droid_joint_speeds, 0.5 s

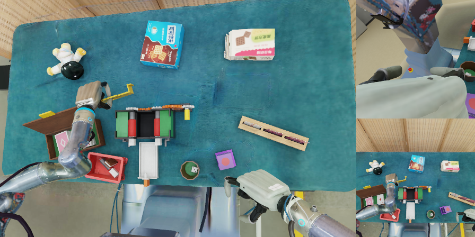R joints 37 -19 -2 -100 -152 60 99, 187 -281 273, -64 60 -48, 77 50 -40, 50, tips -7 93 123, -20 141 141, -25 92 89, -46 87 89, -60 89 72. L joints -58 -103 -54 -84 -7 78 89, 500 149 117, 10 -57 -82, 96 27 -7, 3, tips 20 96 103, 47 115 128, 43 85 81, 56 87 66, 71 88 55. Camera 342 -253 906, 10 19 -98, 1 -98 -19

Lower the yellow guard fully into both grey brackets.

[-0.20, 0.44, -0.15, -0.13, 0.14, 0.14, -0.27, 0.56, 0.001, 0.002, -0.003, 0.000, 0.000, 0.000, 0.000, 0.000, 0.000, 0.000, 0.000, 0.000, 0.000, 0.000, 0.000, -0.06, 0.07, -0.05, -0.57, -0.18, 0.43, 0.07, 1.00, 0.000, 0.000, 0.000, 0.000, 0.000, 0.000, 0.000, 0.000, 0.000, 0.000, 0.000, 0.000, 0.000, 0.000, 0.000]
